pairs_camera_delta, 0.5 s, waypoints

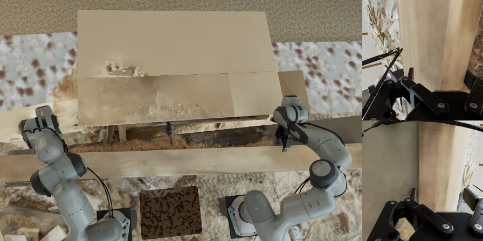R 622 171 1451, 2 91 42, 4 42 -91, 85. L -729 238 1424, 12 91 39, -3 -39 92, 85. Camera 1489, 1 -24 -97

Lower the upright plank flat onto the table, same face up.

R: position x=+1 y=+0 z=+0 rotation rx=-0.1 ry=+0.1 rz=+0.0 grip=-1 | L: position x=+0 y=+3 z=-5 rotation rx=+0.0 ry=+0.0 rz=-0.1 grip=-1
